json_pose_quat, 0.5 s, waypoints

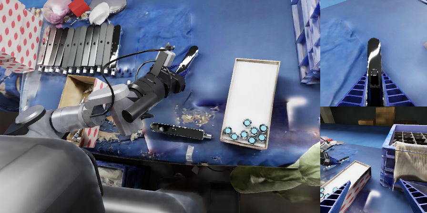R 238 -421 221, 89 35 -28, 37 -93 1, 103. L 424 -60 24, 66 -42 -63, -54 -84 0, 29. Camera 143 -204 707, 21 30 -93, 6 -96 -29
{"right": {"position": [0.238, -0.421, 0.221], "rotation": [0.108, -0.786, -0.154, -0.588], "gripper": 0.103}, "left": {"position": [0.424, -0.060, 0.024], "rotation": [0.122, 0.866, -0.252, 0.415], "gripper": 0.029}}

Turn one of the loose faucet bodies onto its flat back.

{"left": {"position": [0.423, -0.061, 0.059], "gripper": 0.000}}
